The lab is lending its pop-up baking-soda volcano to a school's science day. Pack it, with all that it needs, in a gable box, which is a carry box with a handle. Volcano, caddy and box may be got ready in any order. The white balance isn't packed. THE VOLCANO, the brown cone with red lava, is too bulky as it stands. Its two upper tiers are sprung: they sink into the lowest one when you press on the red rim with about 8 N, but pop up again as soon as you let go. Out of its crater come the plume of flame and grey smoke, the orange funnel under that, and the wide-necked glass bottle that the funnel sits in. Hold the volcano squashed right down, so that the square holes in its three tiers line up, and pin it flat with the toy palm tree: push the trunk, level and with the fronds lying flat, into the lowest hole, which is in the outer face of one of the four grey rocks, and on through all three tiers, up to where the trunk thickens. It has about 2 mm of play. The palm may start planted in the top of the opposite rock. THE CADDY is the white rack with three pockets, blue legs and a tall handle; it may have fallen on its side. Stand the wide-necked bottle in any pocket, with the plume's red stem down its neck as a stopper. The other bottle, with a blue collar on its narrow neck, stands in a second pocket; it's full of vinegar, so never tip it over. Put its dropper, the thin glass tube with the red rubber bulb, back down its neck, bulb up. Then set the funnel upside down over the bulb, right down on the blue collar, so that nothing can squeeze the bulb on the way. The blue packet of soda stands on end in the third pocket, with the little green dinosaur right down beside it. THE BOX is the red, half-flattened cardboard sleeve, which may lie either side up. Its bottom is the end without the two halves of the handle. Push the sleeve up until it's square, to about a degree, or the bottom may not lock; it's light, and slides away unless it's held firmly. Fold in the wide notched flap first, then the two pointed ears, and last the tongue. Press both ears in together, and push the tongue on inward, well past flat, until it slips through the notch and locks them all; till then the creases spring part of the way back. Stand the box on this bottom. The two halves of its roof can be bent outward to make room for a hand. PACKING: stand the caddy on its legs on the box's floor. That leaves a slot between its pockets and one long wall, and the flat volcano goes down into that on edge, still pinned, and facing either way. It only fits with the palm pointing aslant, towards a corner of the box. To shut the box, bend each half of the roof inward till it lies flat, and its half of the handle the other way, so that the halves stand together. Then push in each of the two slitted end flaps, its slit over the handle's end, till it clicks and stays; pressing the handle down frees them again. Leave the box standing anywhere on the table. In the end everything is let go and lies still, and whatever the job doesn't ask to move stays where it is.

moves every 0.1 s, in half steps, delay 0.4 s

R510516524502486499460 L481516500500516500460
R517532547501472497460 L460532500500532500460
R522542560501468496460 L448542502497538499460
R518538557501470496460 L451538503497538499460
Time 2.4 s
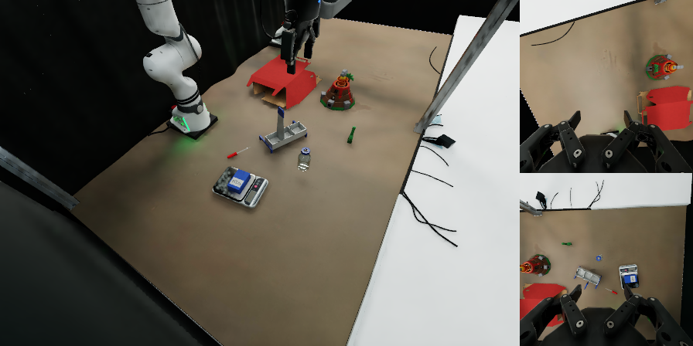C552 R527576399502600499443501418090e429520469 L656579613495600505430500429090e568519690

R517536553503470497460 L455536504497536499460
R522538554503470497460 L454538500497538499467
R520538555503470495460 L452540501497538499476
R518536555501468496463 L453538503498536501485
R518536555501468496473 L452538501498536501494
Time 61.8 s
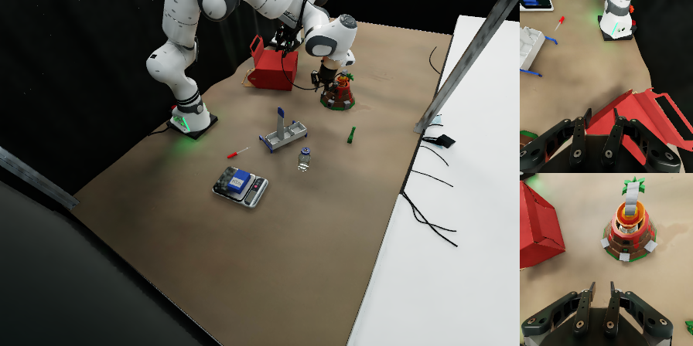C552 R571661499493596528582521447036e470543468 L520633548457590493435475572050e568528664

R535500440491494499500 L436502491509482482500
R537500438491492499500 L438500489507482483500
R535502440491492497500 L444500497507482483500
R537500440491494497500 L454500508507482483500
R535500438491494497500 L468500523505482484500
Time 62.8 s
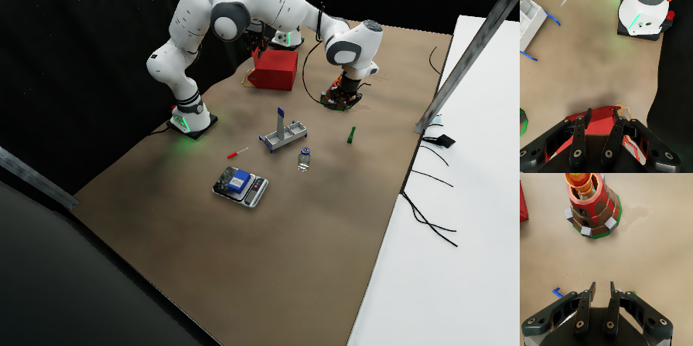C552 R590663467496599511590508457036e479556463 L489634549486599497410489543050e552532654

R519496467496496499500 L503502530502490493500
R524498459495498497500 L499502542501490491500
R514500477 L498496528500494494500
R510498484496498499500 L504498518501496496500
R511494482 L503502516503494495500
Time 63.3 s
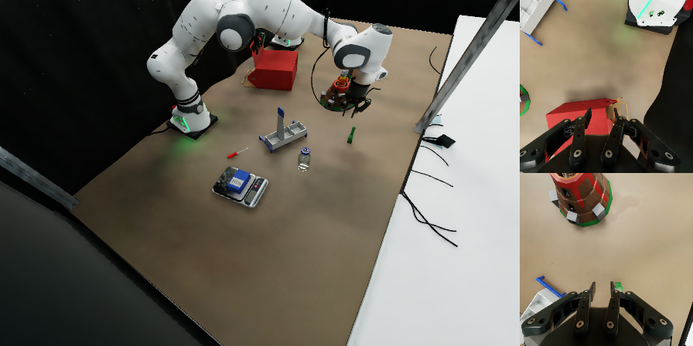C552 R596664457498600506592504462036e482563462 L486634557495600497406497533050e548530659

R512496477497498499500 L500502521503496495500
R510500480 L500498519501496496500
R508498485497498499500 L503498516
R507496489 L504500511499498498500
R505496490 L500500513501498497500
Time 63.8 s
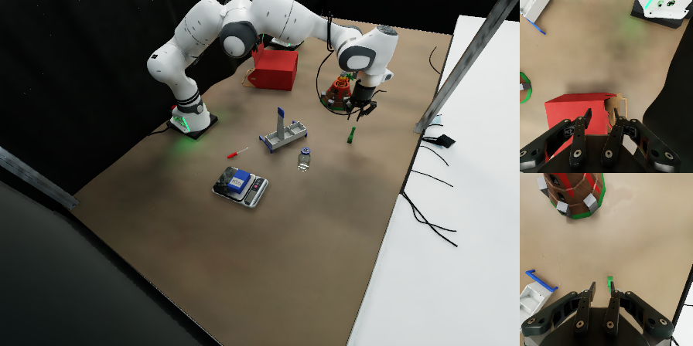C552 R600664449499600502593502464036e485568461 L486634564501600498404502527050e547528663

R506496486 L500500515501496496500
R508498485498500501500 L500498515
R504498492 L501498510
R501496497 L504498505
R499494498 L503500503
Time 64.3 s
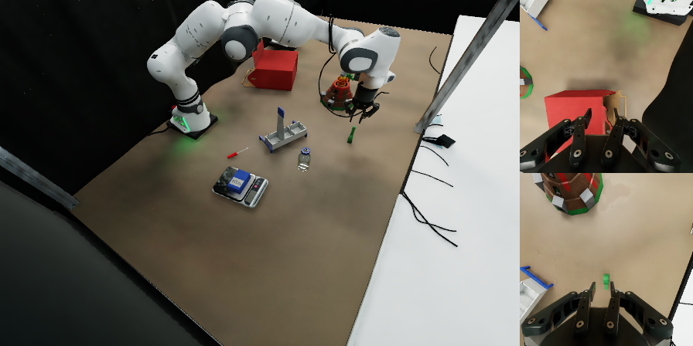C552 R602664446500600501594500465036e486571461 L485634568504600499403504524050e546527664

R499494496
R499496498
hold
hold
hold
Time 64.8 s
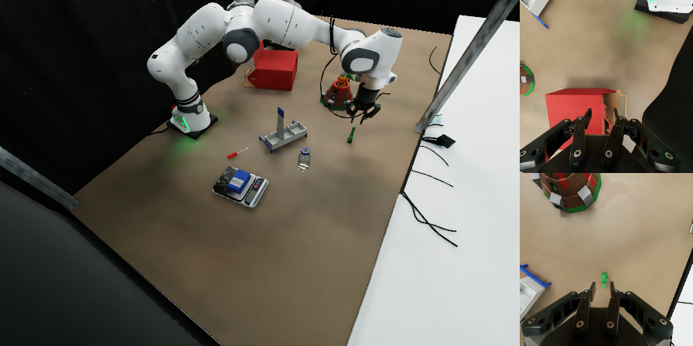C552 R603664445500600501594500465036e486573461 L485634569505600498403505524050e545526665

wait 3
R501518502500502500500 L500520500
R501532504498506501500 L500536500499498498500
R503536503 L499540498
R503526503 L501532496
R502514499 L504520494
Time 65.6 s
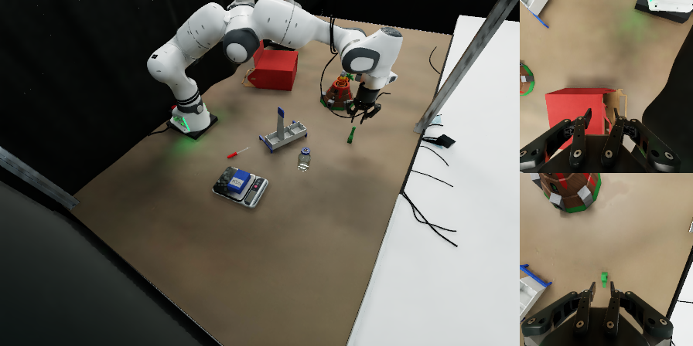C552 R602664445500600501594501465036e486573461 L486634569505600499403505524050e545526665

R501514497 L505520496
R503516501 L501516496
R503514501 L501514496
R502512499 L503514495
R502514499 L505516496
